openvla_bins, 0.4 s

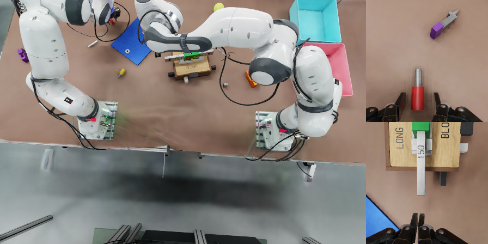R -133 -358 964, -1 21 98, 18 96 -21, 3. L -460 -657 1181, -22 -11 97, 82 -56 12, 43. Camera 1035, 0 -22 -98

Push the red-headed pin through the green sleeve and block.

128 128 128 128 128 128 9 128 128 128 128 128 128 131
